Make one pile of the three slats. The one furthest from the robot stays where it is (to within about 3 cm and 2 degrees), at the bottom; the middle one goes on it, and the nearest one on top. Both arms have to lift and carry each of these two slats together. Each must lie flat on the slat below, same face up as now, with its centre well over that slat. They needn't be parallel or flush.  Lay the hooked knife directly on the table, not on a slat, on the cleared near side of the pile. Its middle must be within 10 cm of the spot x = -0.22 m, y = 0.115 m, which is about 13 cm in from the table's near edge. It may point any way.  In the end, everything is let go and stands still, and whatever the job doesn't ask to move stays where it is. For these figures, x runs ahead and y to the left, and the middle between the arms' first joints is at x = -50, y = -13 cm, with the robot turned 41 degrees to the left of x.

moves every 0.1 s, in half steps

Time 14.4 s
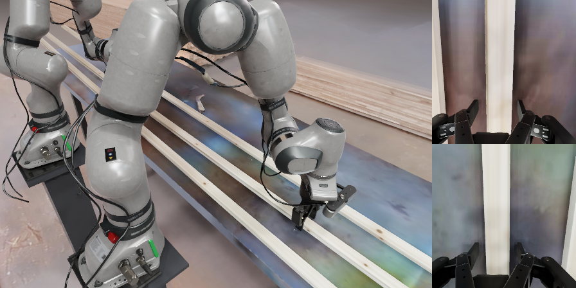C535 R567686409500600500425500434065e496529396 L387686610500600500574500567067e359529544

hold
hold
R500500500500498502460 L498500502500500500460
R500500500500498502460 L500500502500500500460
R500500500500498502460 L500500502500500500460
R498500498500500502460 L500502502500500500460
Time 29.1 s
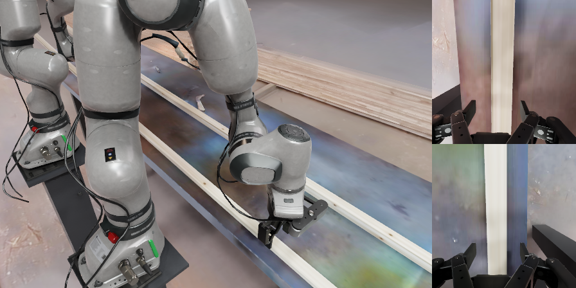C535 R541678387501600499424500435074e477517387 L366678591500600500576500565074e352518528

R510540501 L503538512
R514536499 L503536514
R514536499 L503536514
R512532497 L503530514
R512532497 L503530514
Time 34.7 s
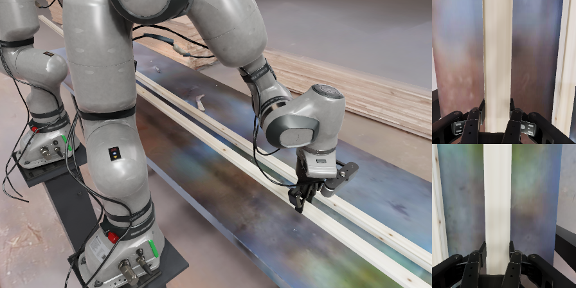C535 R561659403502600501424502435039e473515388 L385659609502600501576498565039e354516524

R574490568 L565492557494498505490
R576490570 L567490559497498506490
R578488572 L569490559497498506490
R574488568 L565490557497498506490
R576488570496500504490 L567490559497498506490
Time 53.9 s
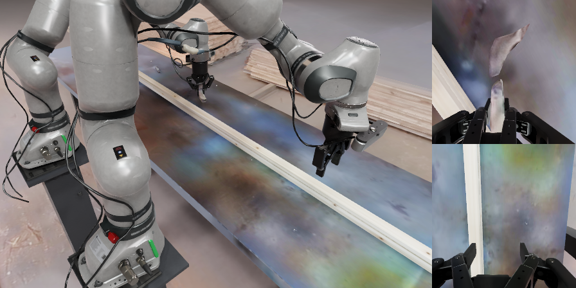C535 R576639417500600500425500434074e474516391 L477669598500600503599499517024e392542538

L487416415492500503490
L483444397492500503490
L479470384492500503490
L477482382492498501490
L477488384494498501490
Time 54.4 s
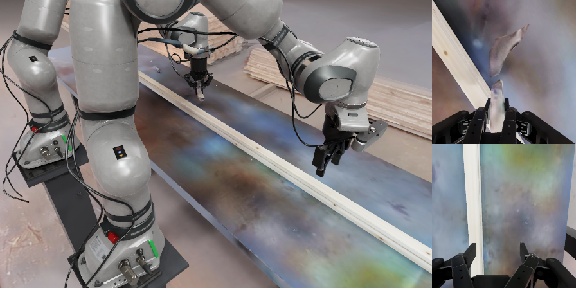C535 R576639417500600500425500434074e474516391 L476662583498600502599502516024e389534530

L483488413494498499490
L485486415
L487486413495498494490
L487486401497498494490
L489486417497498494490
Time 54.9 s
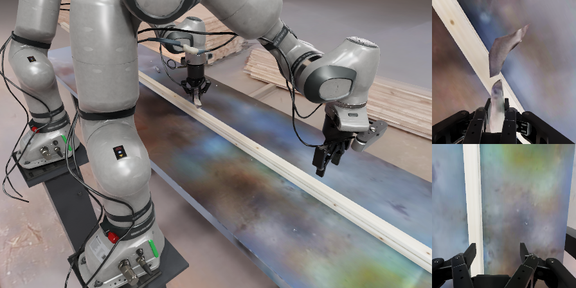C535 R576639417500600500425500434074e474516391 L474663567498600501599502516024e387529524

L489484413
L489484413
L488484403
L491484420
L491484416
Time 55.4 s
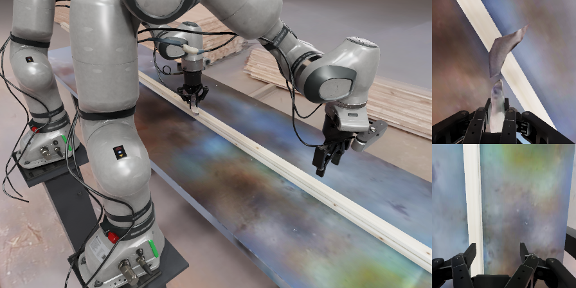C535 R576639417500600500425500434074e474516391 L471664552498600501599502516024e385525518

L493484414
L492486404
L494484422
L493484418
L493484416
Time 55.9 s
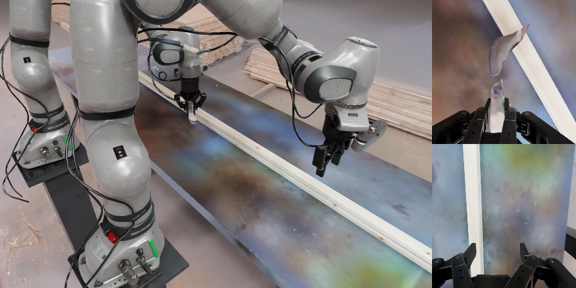C535 R576639417500600500425500434074e474516391 L470665538498600501599502516024e383523513

L492486406
L494484422
L493484420
L493484418
L494486408
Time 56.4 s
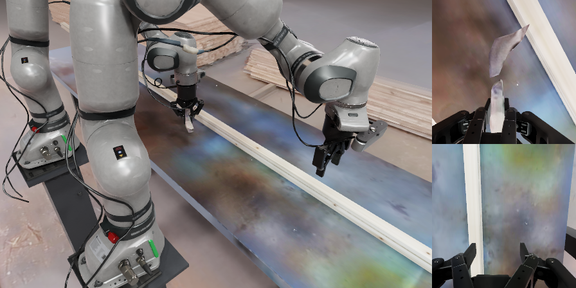C535 R576639417500600500425500434074e474516391 L468666523498600501599502516024e382521509

L496484424
L495486420
L495486418
L494488408
L496486428
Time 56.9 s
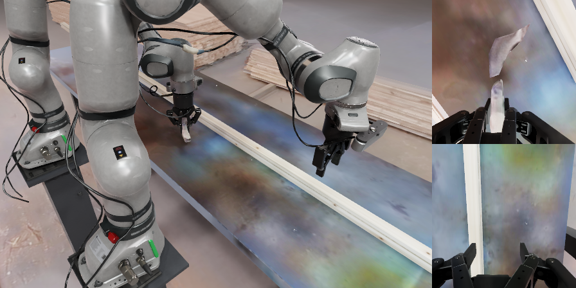C535 R576639417500600500425500434074e474516391 L466667508498600500599502516024e381520504

L496500430
L499514432
L500520440
L503538455
L509550473
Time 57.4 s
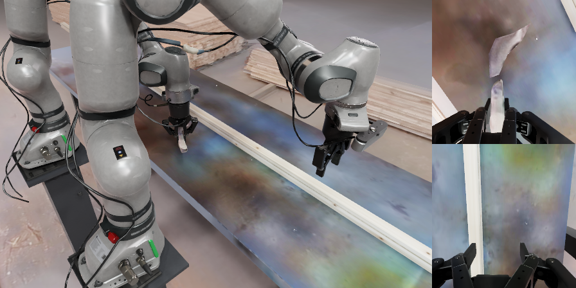C535 R576639417500600500425500434074e474516391 L464671497499600500599501517024e383521502

L513556489
L514542497
L516538500
L520530500
L522524500
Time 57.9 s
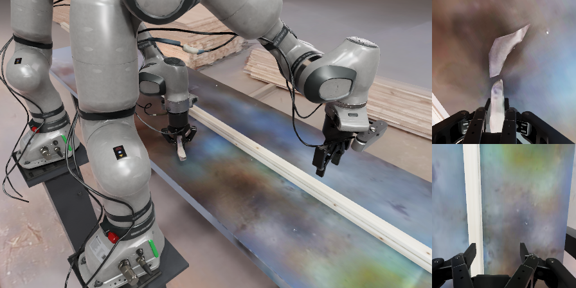C535 R576639417500600500425500434074e474516391 L462680496499600500599501517024e389524503

L524518497
L526516497
L526516499
L526516499
L526512499
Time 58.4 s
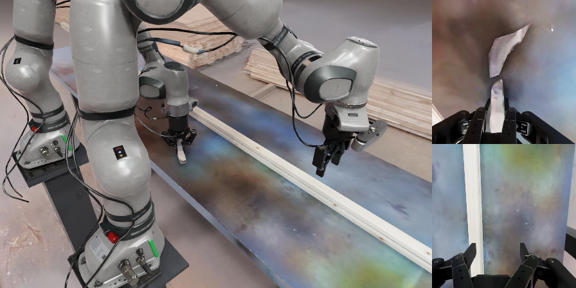C535 R576639417500600500425500434074e474516391 L462683496499600500599501517024e391526503

L526512499
L526512499
L524508499
L524504499
L524502499
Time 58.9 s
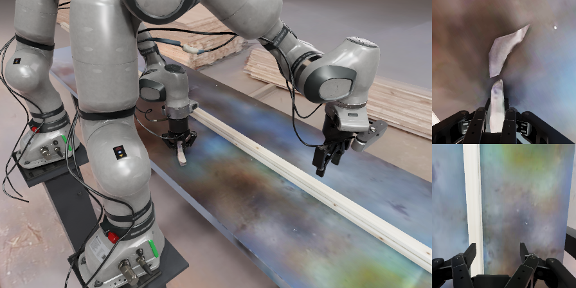C535 R576639417500600500425500434074e474516391 L462685496499600500599501517024e393528503

L524498499
L524498499
L524498499
L524498499
L524498499
L520500500
L514500500
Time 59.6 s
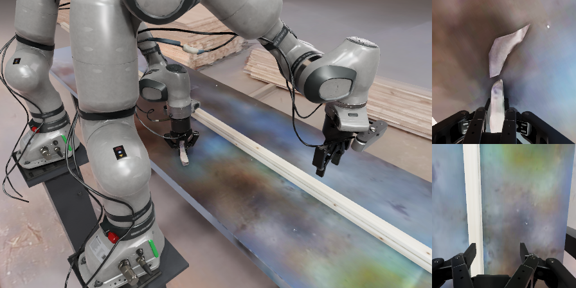C535 R576639417500600500425500434074e474516391 L465685496500600500599500517024e394528503

L506502501
hold
hold
hold
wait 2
L498498500500500502527
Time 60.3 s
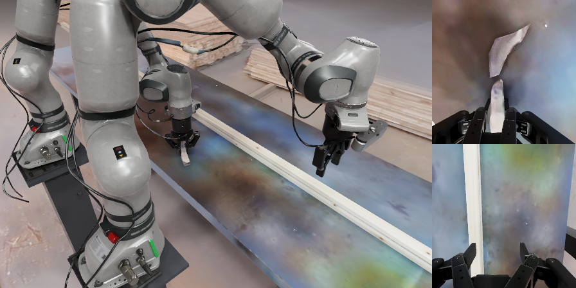C535 R576639417500600500425500434074e474516391 L465685496500600500599500517024e394529503

L498498500500500502527
L498498500500500502527
L496498500500500502518
L494474501500500502509
L494450501
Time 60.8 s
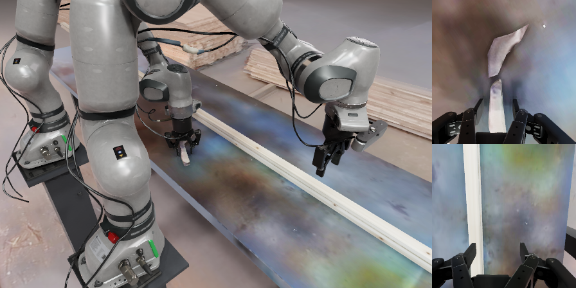C535 R576639417500600500425500434074e474516391 L466685496501600500599499517051e393528503

L488404505500500504539
L483366508498500504539
L465340526498500502539
L446332544498502502531
L442378538498504502522
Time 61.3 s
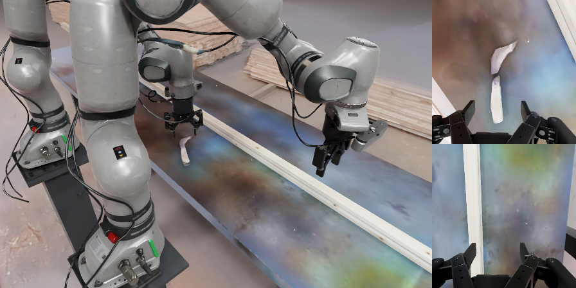C535 R576639417500600500425500434074e474516391 L467663500500600501598500518081e379519501

L426388544498504502513
L420394545
L422402543
L428406542
L444434526
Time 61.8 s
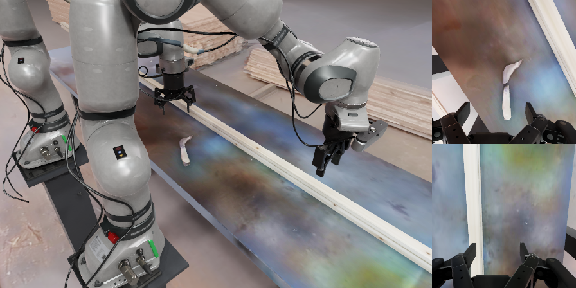C535 R576639417500600500425500434074e474516391 L459646509499600501598501518089e362513496

L457462511
L468486499
L473498495496504500500
L477502494494504501500
L481500494494504501500
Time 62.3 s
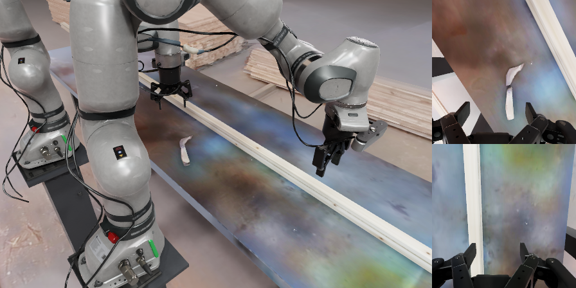C535 R576639417500600500425500434074e474516391 L456643510499600502598500518089e357512495

L483498494494504501500
L483498496
L483498496
L483498496
L483498496
L483498496
L484496498
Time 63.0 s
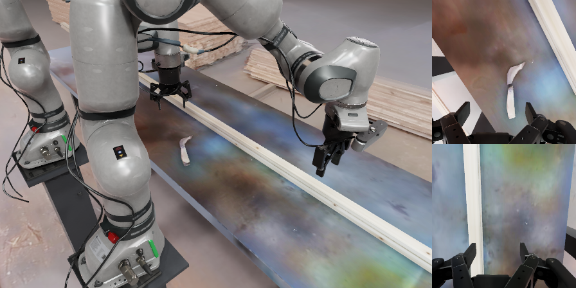C535 R576639417500600500425500434074e474516391 L455643509499600500598501517089e357512495

L488494499
L492494499
L496496496
L498498496
L498498496
L498498496
L498498496
L498498496
hold
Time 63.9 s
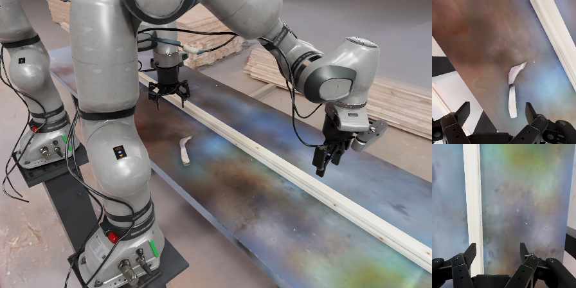C535 R576639417500600500425500434074e474516391 L454643509499600499599501517089e355511494

hold
hold
hold
hold
hold
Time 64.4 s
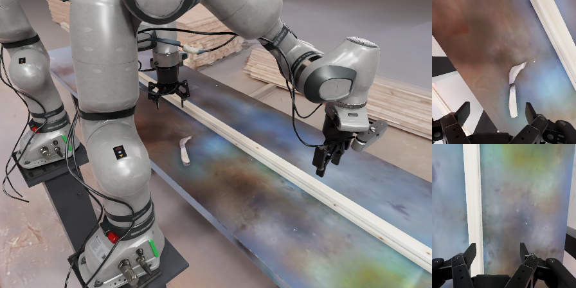C535 R576639417500600500425500434074e474516391 L454642509499600499599501516089e355511494

hold
hold
hold
hold
hold
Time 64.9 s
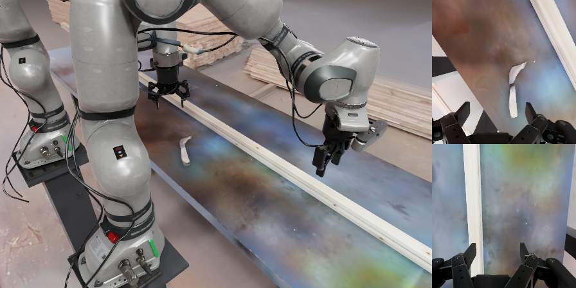C535 R576639417500600500425500434074e474516391 L454642509499600499599501516089e355511494

hold
hold
hold
hold
hold
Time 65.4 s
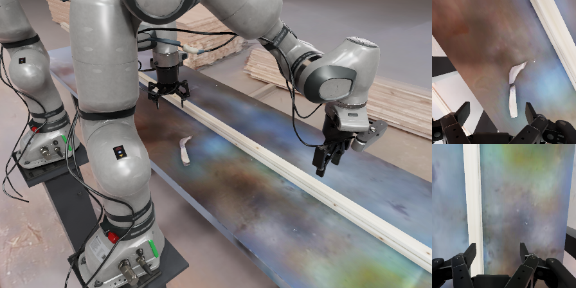C535 R576639417500600500425500434074e474516391 L454642509499600499599501516089e355511494

done
